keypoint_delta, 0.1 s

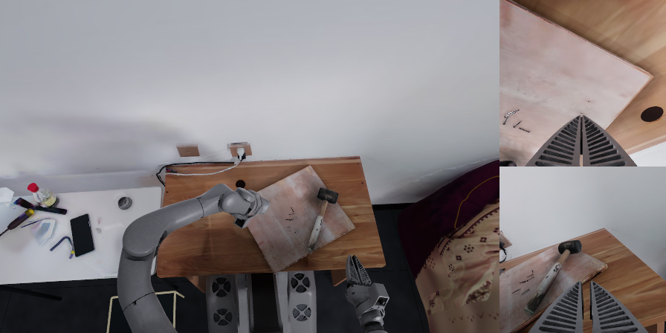R 365 1213 259, -3 37 93, 95 29 -8, 11. L 42 1249 495, 25 90 37, -82 -1 57, 0. Camera 1302, -1 88 47, 100 1 0

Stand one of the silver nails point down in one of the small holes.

R500500500496499500505501499 L502500501501499500501499500
